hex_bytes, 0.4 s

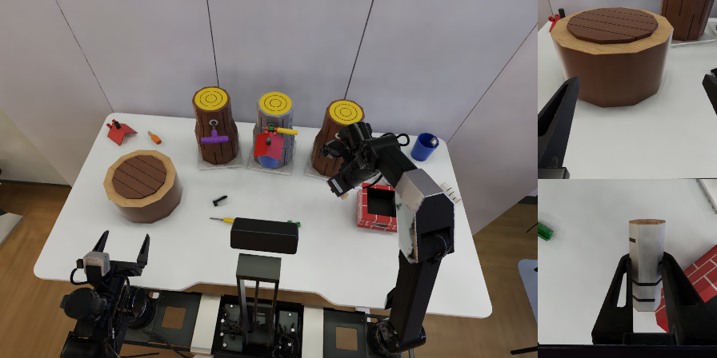R 207 753 474, -18 95 23, 81 2 58, 23. L -323 742 314, 8 1 100, 100 -1 -8, 96. Camera 865, 2 83 55, 100 -3 0

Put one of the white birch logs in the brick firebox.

577B357565F57E3E57FFF800800800800800800000
